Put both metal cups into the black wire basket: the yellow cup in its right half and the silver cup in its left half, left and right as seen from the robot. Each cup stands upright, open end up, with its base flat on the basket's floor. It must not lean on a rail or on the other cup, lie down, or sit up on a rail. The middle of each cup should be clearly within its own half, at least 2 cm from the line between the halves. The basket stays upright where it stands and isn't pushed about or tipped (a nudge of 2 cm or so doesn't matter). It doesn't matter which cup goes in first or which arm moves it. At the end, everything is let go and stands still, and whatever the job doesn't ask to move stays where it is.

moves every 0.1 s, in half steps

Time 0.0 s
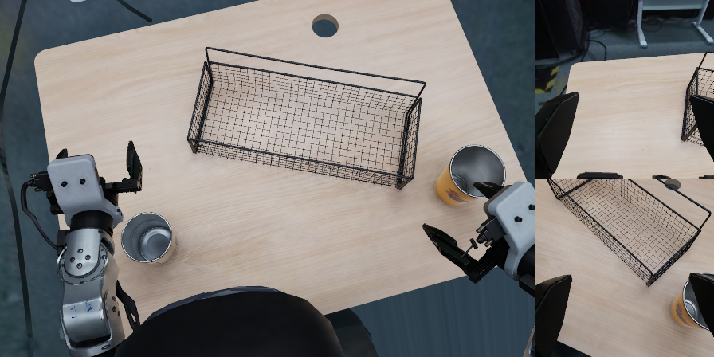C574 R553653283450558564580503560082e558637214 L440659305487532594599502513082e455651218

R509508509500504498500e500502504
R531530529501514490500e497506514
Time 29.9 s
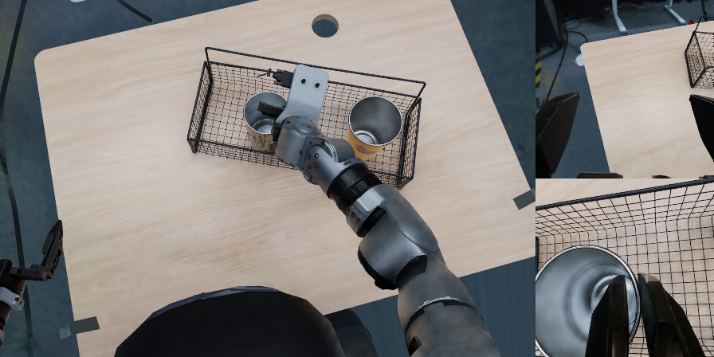C574 R504688330495579561595523477008e531632267 L419658279508537592600499492082e438640197

R506516503503496494493
R506514503503496494493
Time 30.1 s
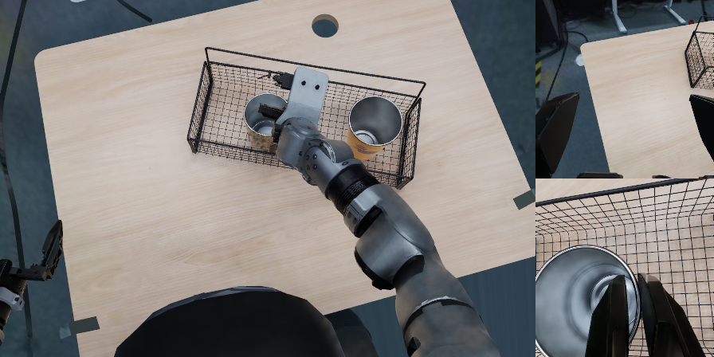C574 R504690330495579561595523477008e530632267 L419658279508537592600499492082e438640197

R502512500503496492493
R504512500503496492493
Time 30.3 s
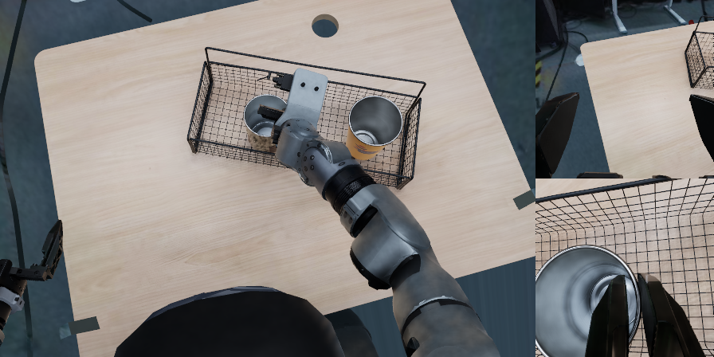C574 R504690329495579561595523477008e529631267 L419658279508537592600499492082e438640197

R504512502503496494493
R506510503503496494493
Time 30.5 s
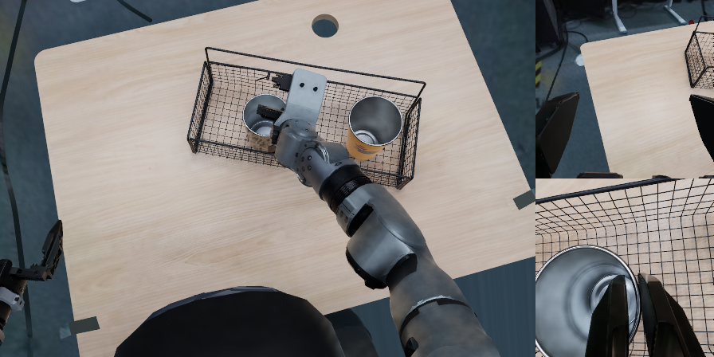C574 R504691330495578562594524477008e528631268 L419658279508537592600499492082e438640197

R508510499501496492493
R511508495501496492493
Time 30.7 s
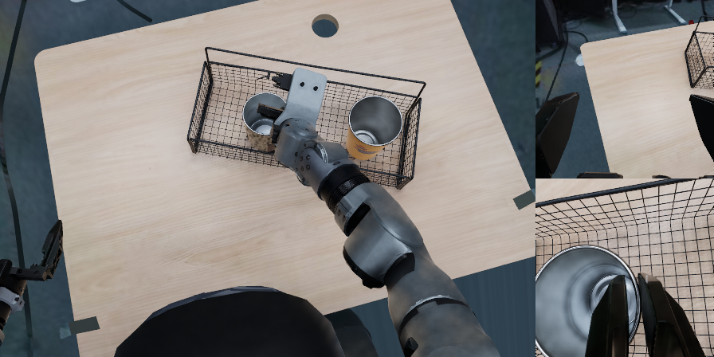C574 R504691331495578562594524477008e527631268 L419658279508537592600499492082e438640197

R509508495499496492493
R507508495499496492493
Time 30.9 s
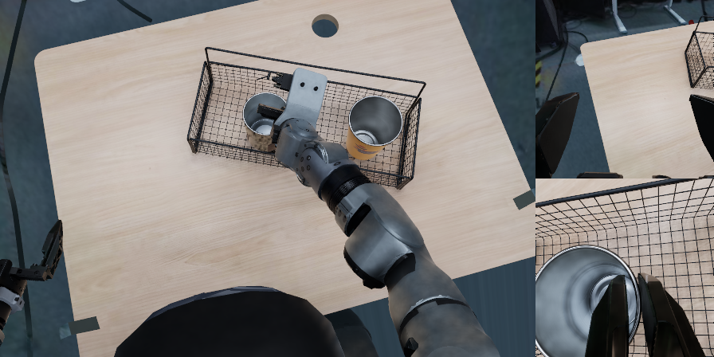C574 R504691331495578563594524478008e527631268 L419658279508537592600499492082e438640197

R509510495499496492493
R509508495499496492493
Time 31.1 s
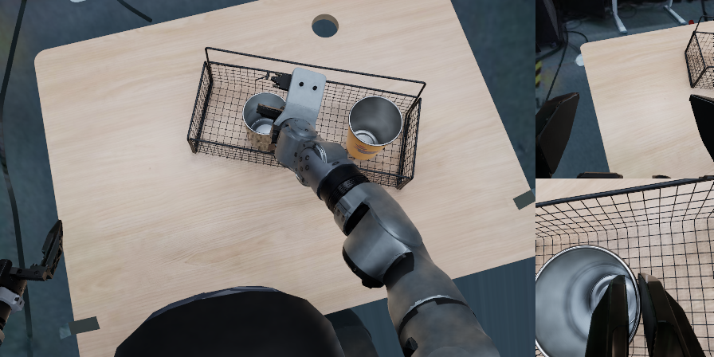C574 R504691331495578563595524479008e527631268 L419658279508537592600499492082e438640197

R507508493
R507508493
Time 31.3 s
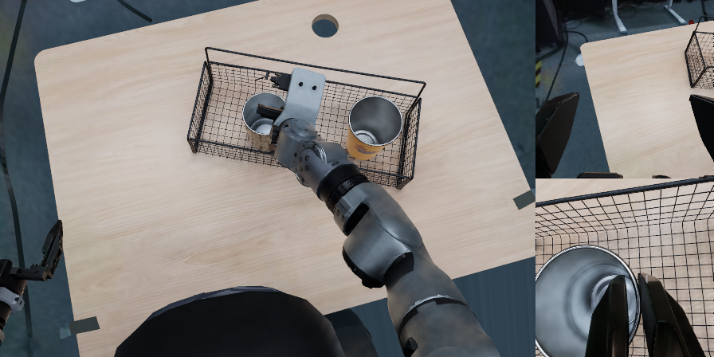C574 R504691331495577563595523479008e527631268 L419658279508537592600499492082e438640197

R507508495
R507508495
